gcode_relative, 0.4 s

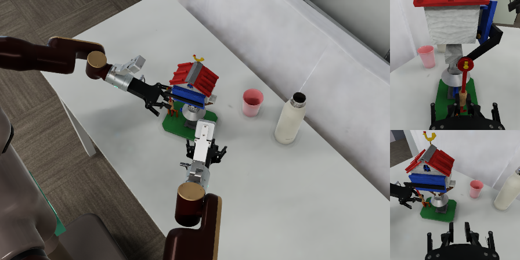R 493 -125 225, 66 58 -48, 66 -75 0, 22. L 524 106 102, 50 -81 -32, -86 -52 -3, 12. Camera 154 -519 1218, 30 39 -87, 80 -60 0

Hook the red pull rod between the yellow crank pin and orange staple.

T1 G91 G1 X0.0 Y0.0 Z0.0 A0.0 B0.0 C0.0 S23.1
T2 G91 G1 X3.4 Y1.6 Z1.0 A0.8 B-1.1 C0.0 S0.0
